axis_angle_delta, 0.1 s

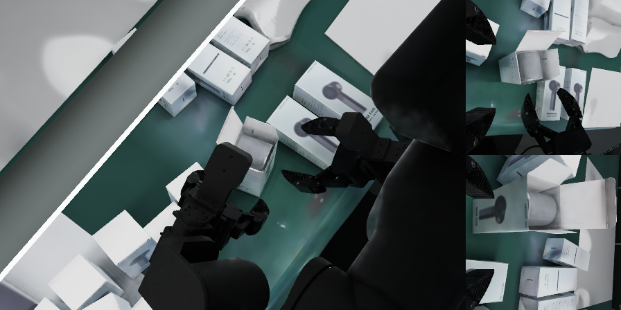R 221 -48 132, 77 20 -61, 23 -97 -2, 89. L 242 108 257, 7 -57 -82, -99 -12 0, 80. Camera 87 313 1254, 19 -24 -95, -79 -61 0

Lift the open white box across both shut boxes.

right position: 0.1 1.3 0.0; rotation: 0.12 -0.98 0.16 3.0; gripper: 9.4
left position: 0.0 0.0 0.0; gripper: 8.1
